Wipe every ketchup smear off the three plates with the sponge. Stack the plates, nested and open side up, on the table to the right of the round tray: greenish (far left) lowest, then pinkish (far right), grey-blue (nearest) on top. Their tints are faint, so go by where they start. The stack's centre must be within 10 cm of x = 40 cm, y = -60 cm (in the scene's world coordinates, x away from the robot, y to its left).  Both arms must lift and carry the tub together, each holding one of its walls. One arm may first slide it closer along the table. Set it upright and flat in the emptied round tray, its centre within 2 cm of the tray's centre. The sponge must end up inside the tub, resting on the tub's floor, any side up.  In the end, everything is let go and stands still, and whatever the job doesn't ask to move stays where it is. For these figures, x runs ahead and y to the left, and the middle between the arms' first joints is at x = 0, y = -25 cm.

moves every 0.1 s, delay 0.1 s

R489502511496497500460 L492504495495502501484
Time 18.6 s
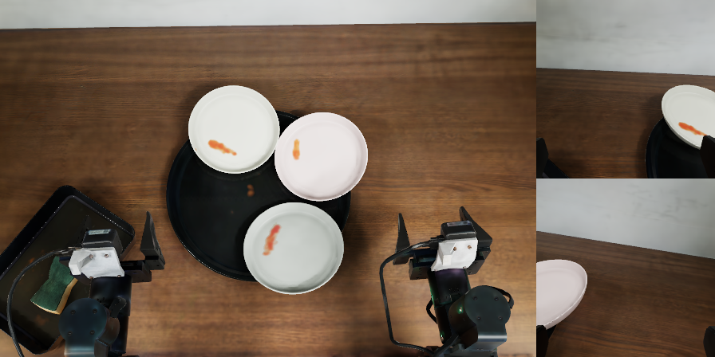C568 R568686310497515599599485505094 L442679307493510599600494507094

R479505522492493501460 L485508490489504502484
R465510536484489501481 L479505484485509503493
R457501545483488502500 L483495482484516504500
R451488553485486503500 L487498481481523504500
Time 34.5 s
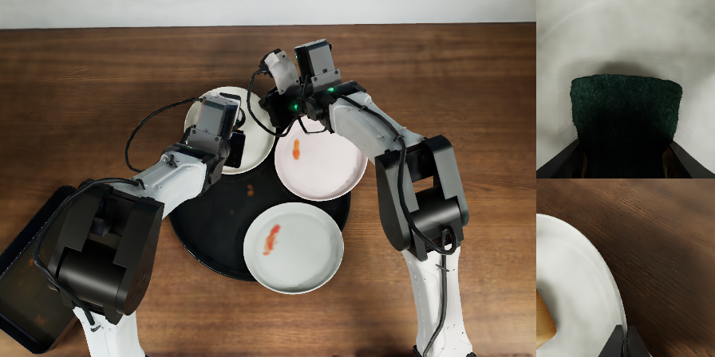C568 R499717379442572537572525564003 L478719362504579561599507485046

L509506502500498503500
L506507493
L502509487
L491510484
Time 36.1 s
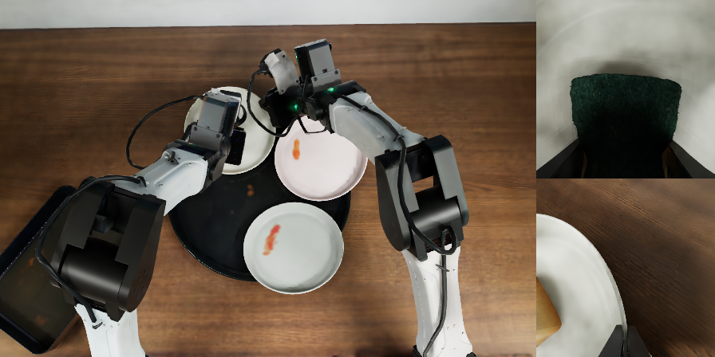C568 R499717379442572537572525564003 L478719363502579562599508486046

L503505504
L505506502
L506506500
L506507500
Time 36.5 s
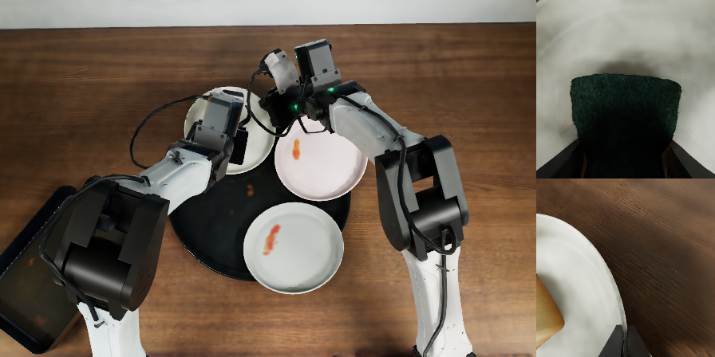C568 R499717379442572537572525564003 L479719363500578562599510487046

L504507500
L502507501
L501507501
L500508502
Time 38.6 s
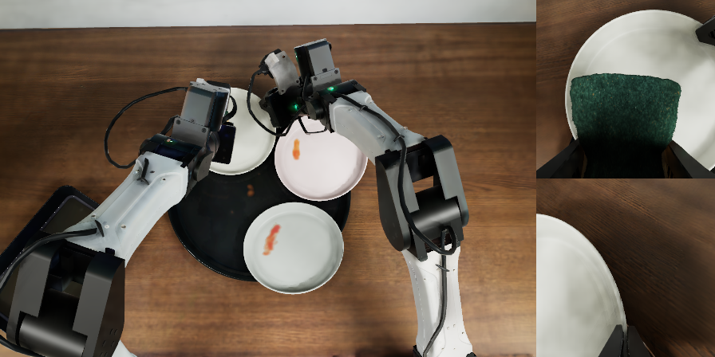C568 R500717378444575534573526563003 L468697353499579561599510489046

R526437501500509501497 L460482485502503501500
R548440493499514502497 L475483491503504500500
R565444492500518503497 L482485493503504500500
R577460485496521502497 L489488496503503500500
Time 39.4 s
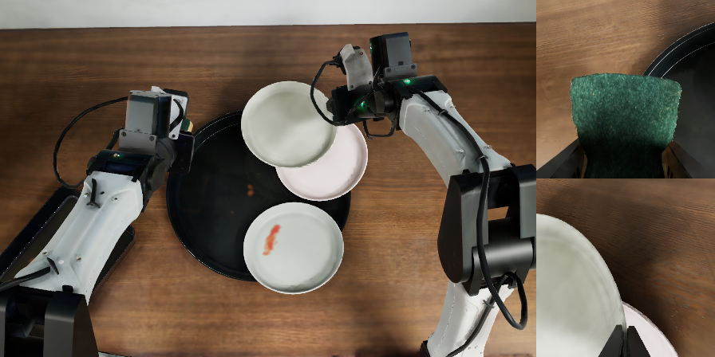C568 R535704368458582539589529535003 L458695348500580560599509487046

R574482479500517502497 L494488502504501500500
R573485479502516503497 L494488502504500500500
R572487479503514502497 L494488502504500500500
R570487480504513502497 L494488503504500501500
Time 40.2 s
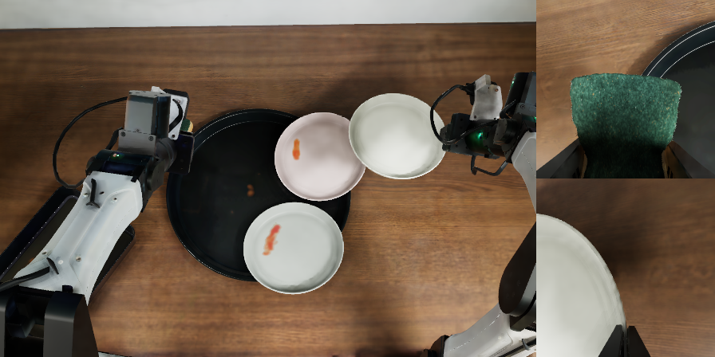C568 R592705352478584549595529493003 L458695348501580560599509486046

R558519484506507502497 L494488503504500501500
R545524486504505503497 L494488503504500501500
R534529486501503504497 L494488503504500501500
R518521491501501504497 L494488503504500500500
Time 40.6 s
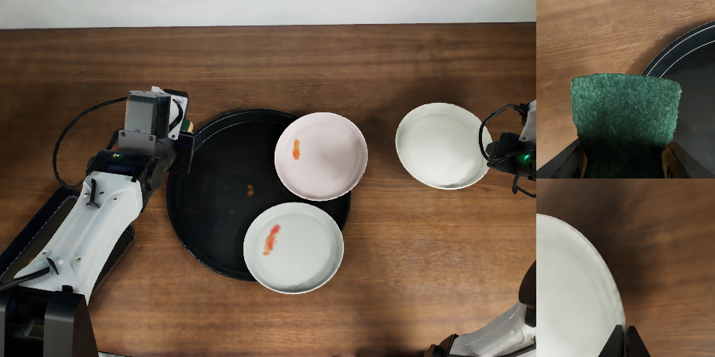C568 R611712347485583553594528483003 L458695348501580560599509486046

R510512495502500503497 L494488503504500500500
R502505498503499503497 L495489502503500500500
R498502499502498504497 L496491502
R496501499502498504497 L497491502
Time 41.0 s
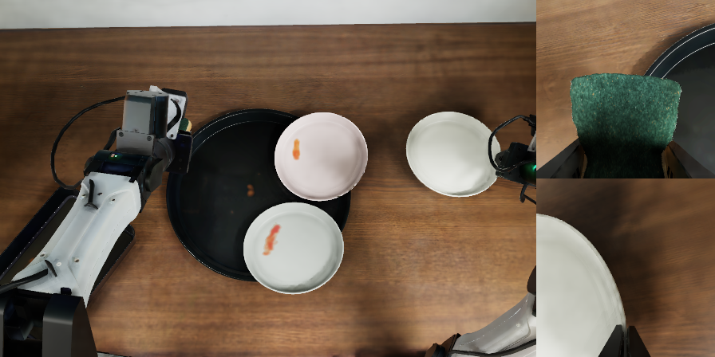C568 R615715346486583554594527482003 L457694348501580560599510486046

R495501499502498504497 L496491502
R496499499502499504497 L497491502
R496499499502499504497 L497491502
R496500499502499504497 L496491502
R496500499502499504497 L496491502
R496500499502499504497 L496491502
R496500499502499504497 L497491502
R496500499502499504497 L496491502
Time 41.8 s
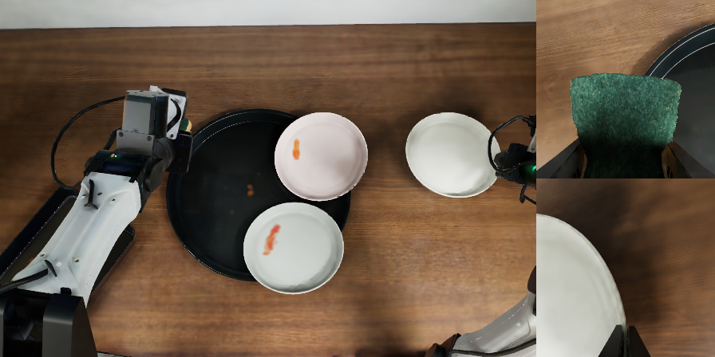C568 R615715346485583554594528483003 L457694348501580560599510486046

R496500499501499503497 L497492502
R497500500 L498493502
L498494502
L498494502
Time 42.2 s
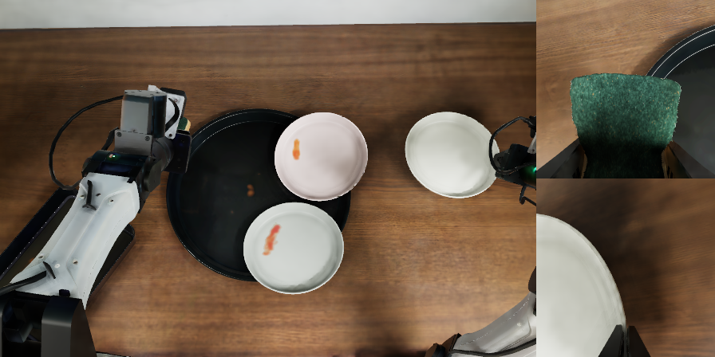C568 R614715346483582555594531483003 L457693348501579561599510487046

L498494502
L498494502
L498494502
L499494502
L499495502
L500496502
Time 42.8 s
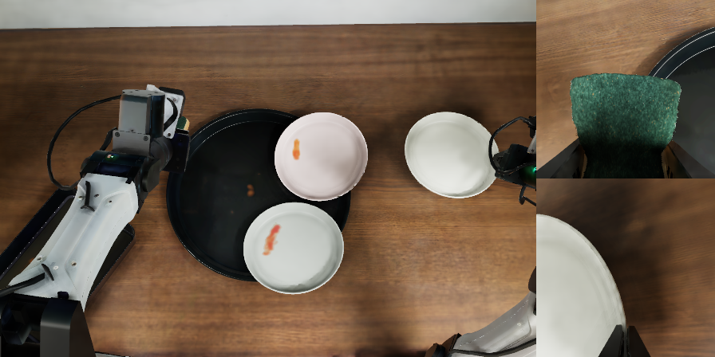C568 R614715346483582555594531484003 L456693348501579561599510487046

L500497502
L500497502
L500497502
L500497502
R500503500 L500497502
R500506500 L500497502
R500507500 L500497502
R500508500 L500497502
R500509499 L500497502
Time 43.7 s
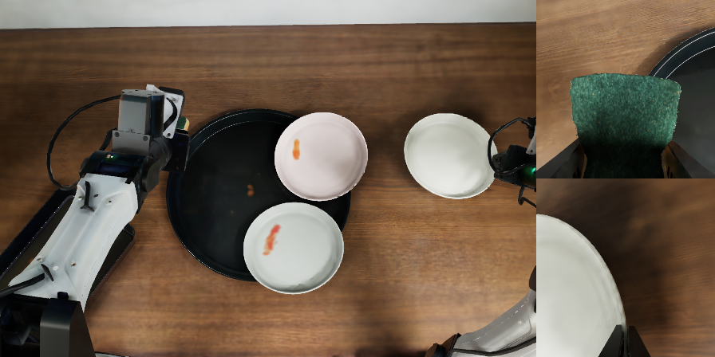C568 R614717346482582555594531484003 L456693348501579561599510486046

R500509499 L500497502
R500509499 L500497502
R500509499 L500497502
R500508499 L500497501
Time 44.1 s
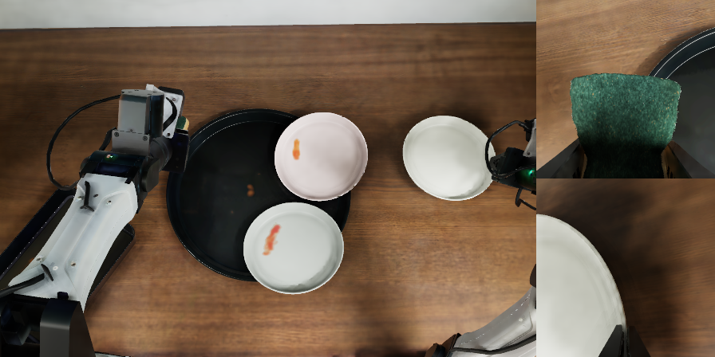C568 R614720346482582555594531484003 L456692348501579562599510487046

R500509499
R500509499
R500509499
R500509499
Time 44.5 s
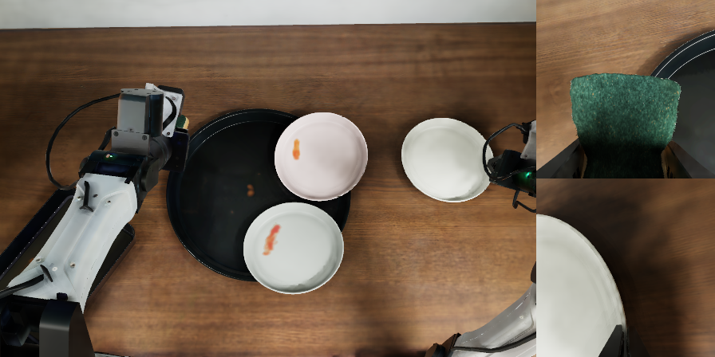C568 R614722346482582555594531484003 L456692348501579562599510487046

R500510499
R500509499
R500511498
R501514497
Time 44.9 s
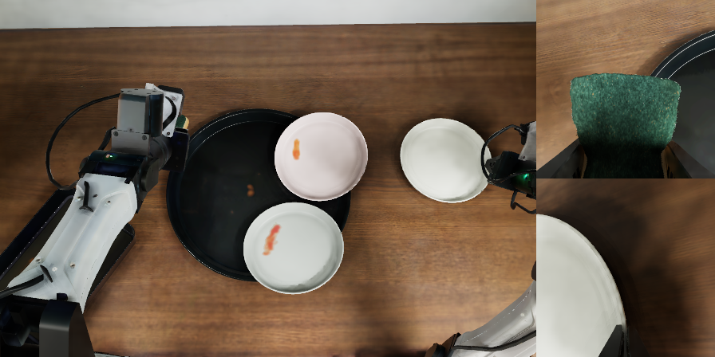C568 R614723347481580556593532485003 L456692348501578562599510487046

R500500500500500500497
R500500500500500500497
hold
hold
R500500500500500500540
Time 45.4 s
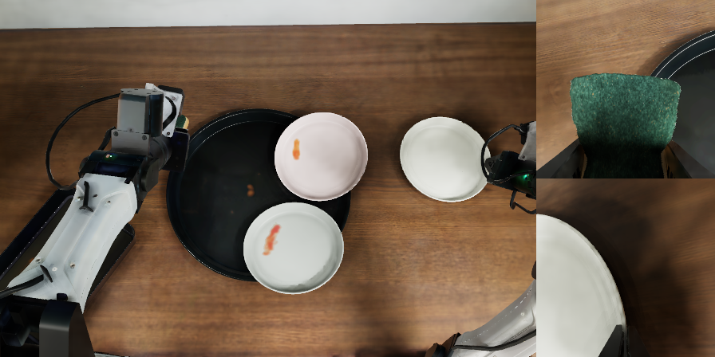C568 R613723347480580557593533486003 L456692348501578562599510487046

R500500500500500500540
R501500500500500499535
R501501500500500499512
R501501500500500499506
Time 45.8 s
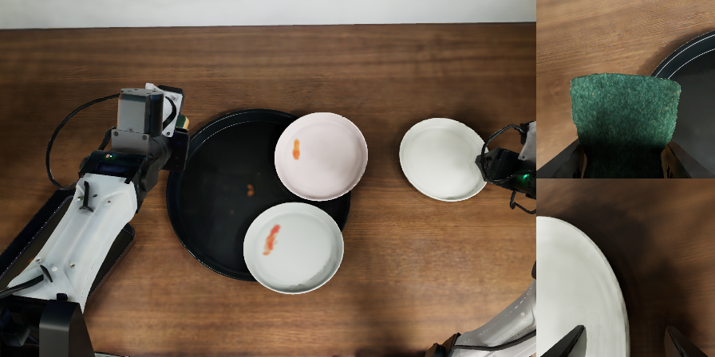C568 R613723347480579557593534486050 L456692348501578562599510487046

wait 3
R501499498
R502497497
R502483491
R502469485
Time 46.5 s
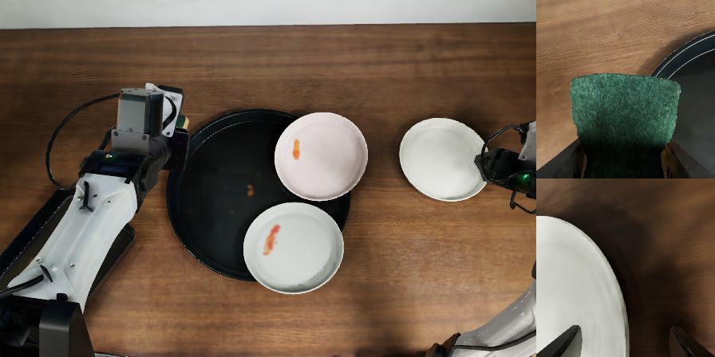C568 R613723346479580556593534486053 L456692348501578562599510487046

R490449482501501497500
R480434483505500495500
R459441488505500492500
R442458493504501491500
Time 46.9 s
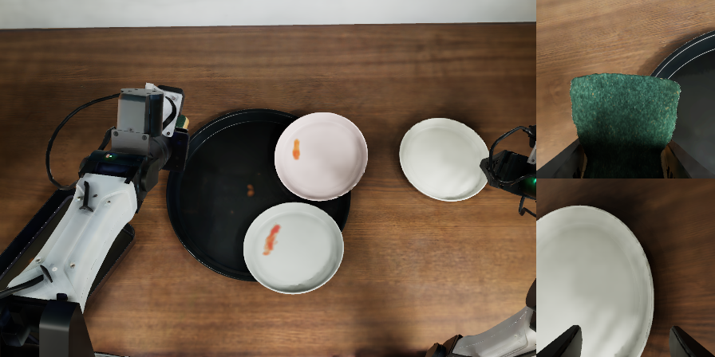C568 R609710340480580557593533486053 L456692348501578562599510487046

R428477495501502493500
R430485495501505493500
R435489495501507492500
R436491494502508492500
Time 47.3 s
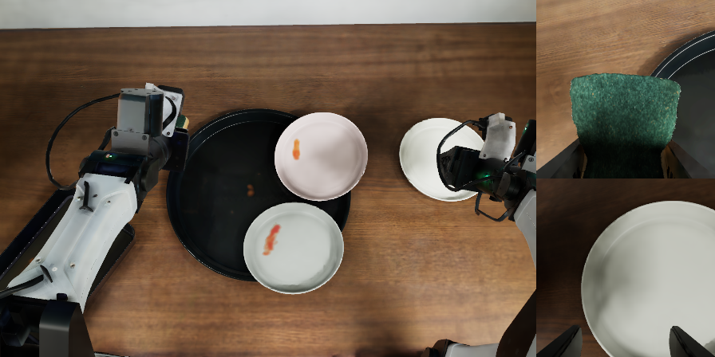C568 R581703339483580558597525494053 L456692348501578562599510487046

R439495495502510492500
R440498495503511492500
R453498497503512492500
R466497498504512493500
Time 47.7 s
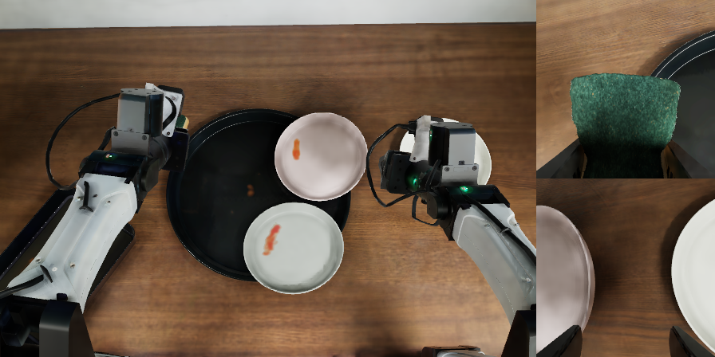C568 R555704338487581557598518497053 L456692348501578562599510487046

R483495501505512495500
R490496501504510496500
R498498501502509497500
R501498501502507497500
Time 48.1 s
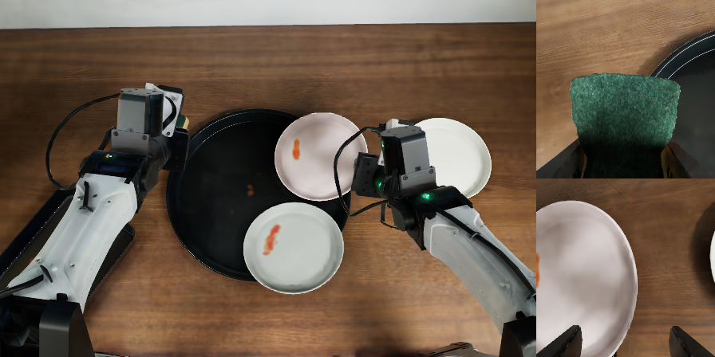C568 R549703337493580560599515492053 L456692348501578562599510487046

R503497502502506498500
R502496502502504498500
R501496502502503499500
R501496502502503499500
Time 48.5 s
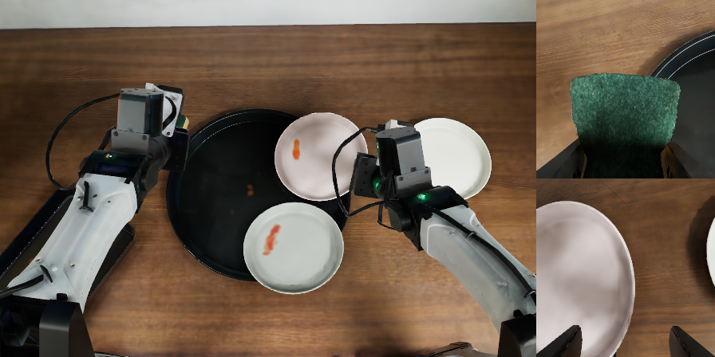C568 R549704337495580560598514489053 L456692348501578562599510487046

R501496502502503499500
R501496502502503499500
R501496502502503499500
R501496502502503499500
R500496501
R500496501
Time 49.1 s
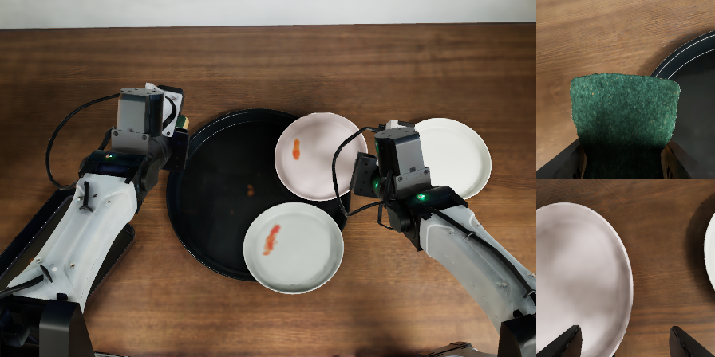C568 R550704337497580560598513487053 L456692348501578562599510487045

R500496501
R500497501
R499497501
R499497501
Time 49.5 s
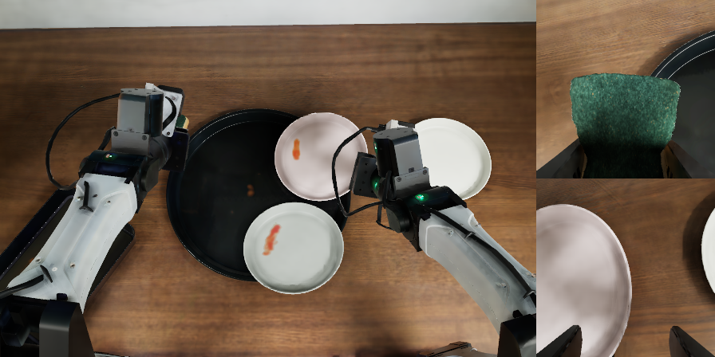C568 R550703337498579561598513486053 L456692348501578562599510487045

R499497501
R499497501
R499497501
R499497501
R499497501
R500497501
R500497501
R500497501
R500497501
R501503506 L513502501500505500500
R502508511 L525503502500511499500
R503520517 L543506504499520498500
R504529520497499498500 L559509505498527497500
R505528518497499498500 L568514505497531497500
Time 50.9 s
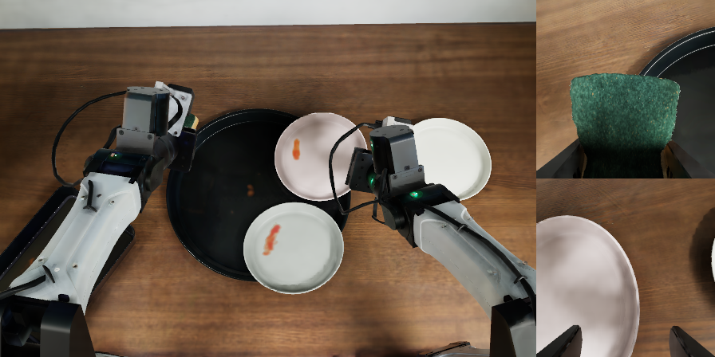C568 R549706341497578563598514487053 L462690349508578562597509477045

R504521518 L570519502496533497500
R503510516 L570519501496533497500
R502506513 L570517501496533496500
R502502509 L570517500496534496500
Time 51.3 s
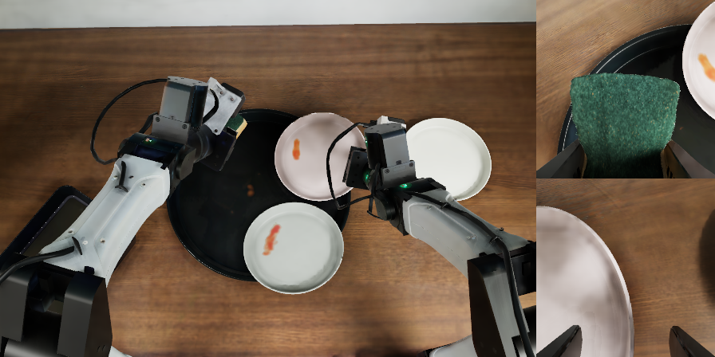C568 R549714345499579561598512486053 L486692352532578554583505444045

R502500507 L570519498496534496500
R502499506 L572527497496531497500
R502500506 L574534496496528497500
R502500506 L563539494495520499500
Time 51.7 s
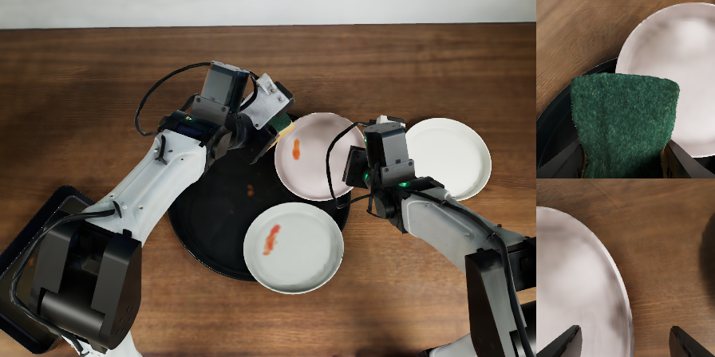C568 R549714346499579561598512486053 L504695354548577542565502424045

R502500506 L550540493496512499500
R502500506 L533532495497506499500
R502500506 L523526496497503500500
R502500506 L514521496497501500500
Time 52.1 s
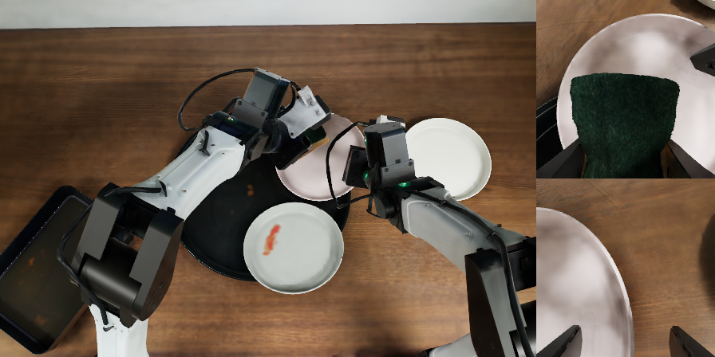C568 R549714346499579561598512486053 L519704353554577535554500416045

R502500506 L511517496497501500500
R502500504 L508517495496500501500
R501500503 L507517494496500501500
R501499503 L506517494496500501500
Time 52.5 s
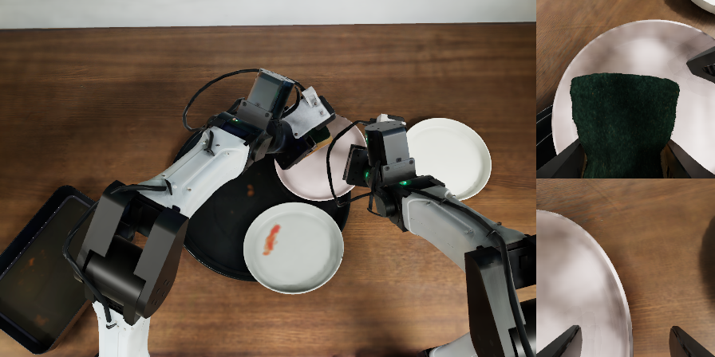C568 R550714347498579561598512487053 L520703353554576535554501416045

R501499503 L506518494496501501500
R501499503 L506518494496501501500
R501499503 L506518494496501501500
R502500503 L506518494496501501500
R501500503 L506518494496501501500
L505515495496500501500
L504509496
L502503499
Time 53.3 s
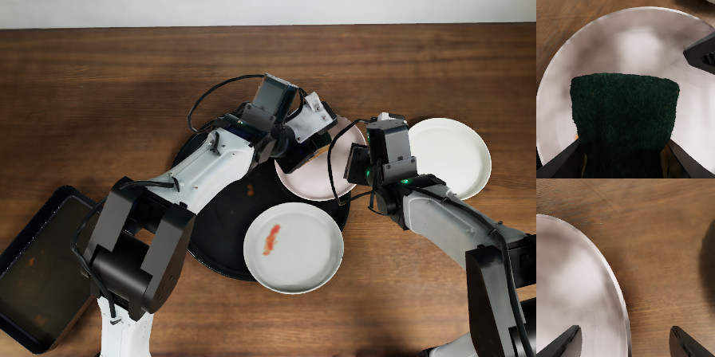C568 R550714347498579561598513487053 L521708352554578532553498416045

hold
hold
hold
hold
R501500500500500500460
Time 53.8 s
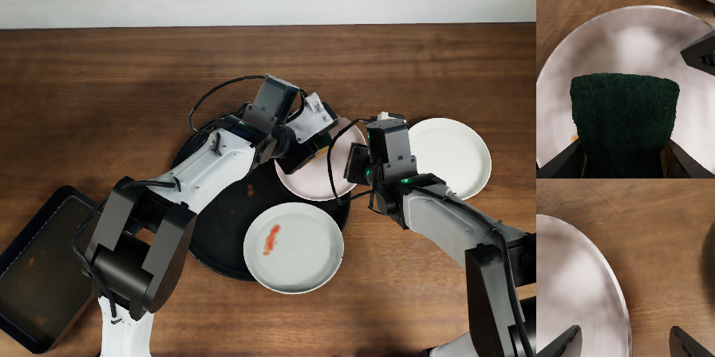C568 R550714347498579561598513487053 L521708352554578532554498416045

R501500500500500500460
R500500500500500500467
R500500499500500500485
hold
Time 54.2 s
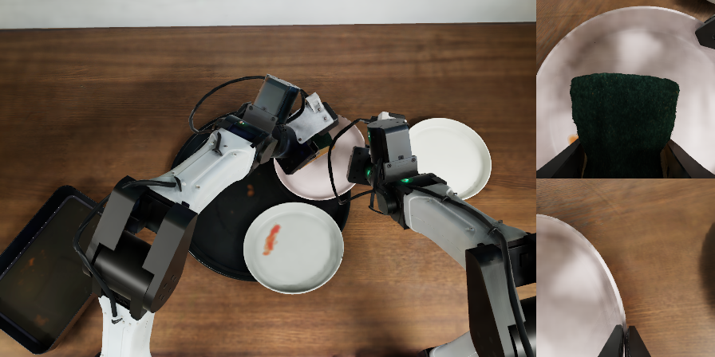C568 R550714347497579561598513488003 L522708352554578532554498416045

hold
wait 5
L502508500500500499500
L505517500
L506526499499501498500
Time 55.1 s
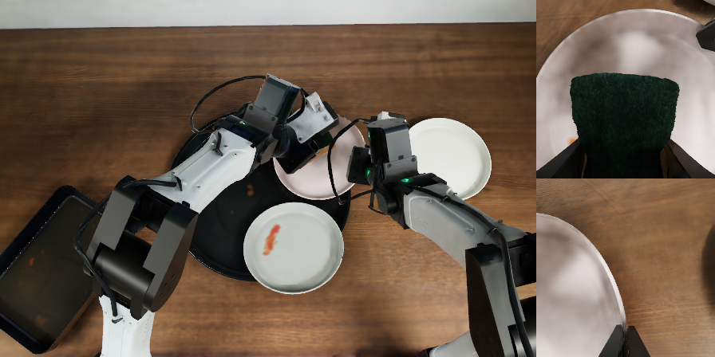C568 R550714347497579561598513488003 L523708353555576534554499416045

L506534495496501498500
L505535489495501499500
L504535484495501500500
L498529480495501500500
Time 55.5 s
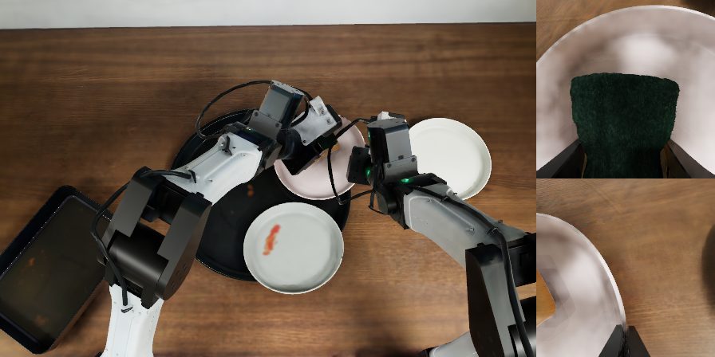C568 R550714347497579561598513488003 L525715355556575534554498416045

L491524480496500501500
L483522489496500501500
L477520495494500502500
L480518500494501502500
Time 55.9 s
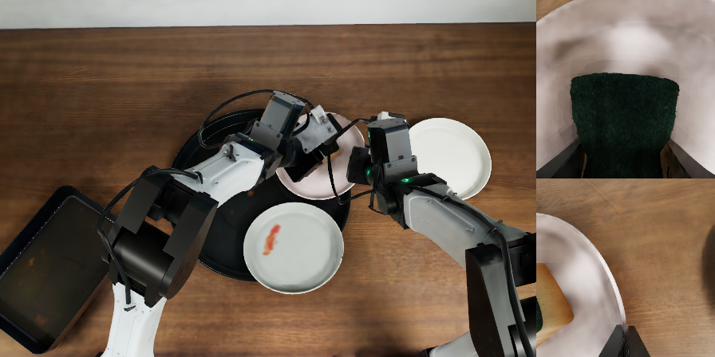C568 R550714347497579561598513488003 L526718353558574535553499415045

L482517506494500503500
L489516511496499503500
L494515513497499503500
L499515506498499503500
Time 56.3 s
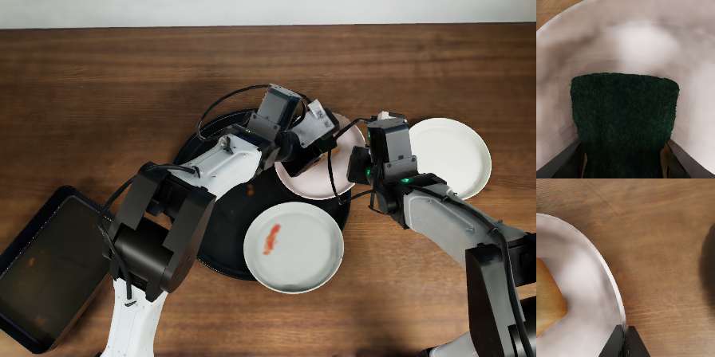C568 R550714348498579561598512487003 L526718356559574532552496415045

R499501499 L504514500498499503500
R499501499 L505515488497499504500
R499501499 L506515481497498504500
R499501499 L502516474496499503500
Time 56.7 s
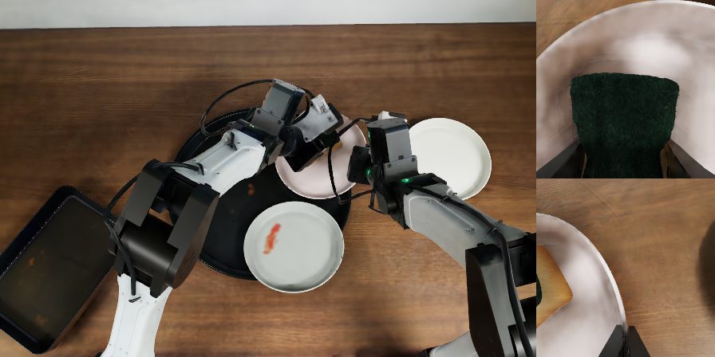C568 R550714348498579562598512487003 L527718358558574534553497415045

R499501499 L498517467496500502500
R499501499 L489518467494501502500
R499501499 L482520471493501503500
R498501499 L477520483493501503500
